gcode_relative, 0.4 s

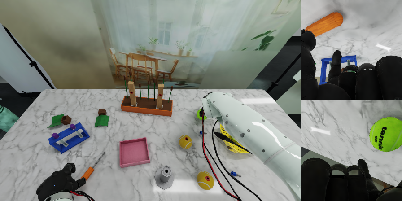R 583 -325 79, 1 0 -100, -87 50 -1, 81, tips -31 -92 204, -21 -196 195, -10 -130 105, 7 -131 92, 23 -123 99. L 274 270 59, 31 -16 -94, 47 88 0, 45, tips -34 116 208, -38 177 193, -21 130 100, -12 126 85, 11 123 92. Camera 170 -11 611, 68 0 -74, 0 -100 0

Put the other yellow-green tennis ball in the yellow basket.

T1 G91 G1 X2.8 Y2.7 Z-2.9 A0.0 B0.8 C0.0 S83.8
T2 G91 G1 X0.0 Y0.0 Z0.0 A0.0 B0.0 C0.0 S47.7
